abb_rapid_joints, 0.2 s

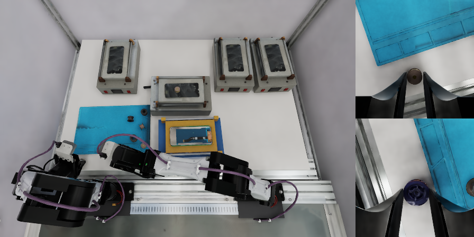R joints 77 129 92 -9 3 2, 128 246 27, 19 68 -71, 96 -27 0, 38. L joints 79 74 30 -51 45 98, 122 439 28, 68 -19 -70, -28 -96 0, 22. Camera 20 24 844, 34 0 -94, 0 -100 0
T_ROB_R: MoveAbsJ [77.0,129.0,92.3,-8.6,2.7,1.6], vmax, fine, tool0;
T_ROB_R: g_MoveTo 37.5;
T_ROB_L: MoveAbsJ [79.3,74.4,30.5,-51.1,44.8,97.5], vmax, fine, tool0;
T_ROB_L: g_MoveTo 22.1;

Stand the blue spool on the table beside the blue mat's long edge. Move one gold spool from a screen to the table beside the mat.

T_ROB_R: g_MoveTo 53.2;
T_ROB_L: g_MoveTo 44.6;
